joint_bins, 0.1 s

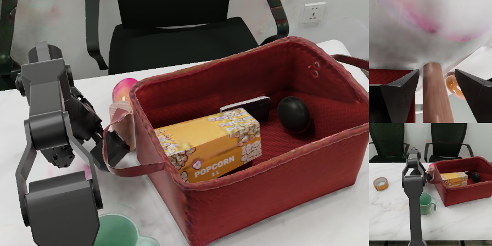R joints -15 143 122 -53 26 -115, 505 -214 38, 13 -49 -86, 99 13 8, 59. Camera -120 -7 720, 61 -37 -71, -52 -85 0

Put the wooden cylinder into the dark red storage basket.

127 129 130 127 128 129 176
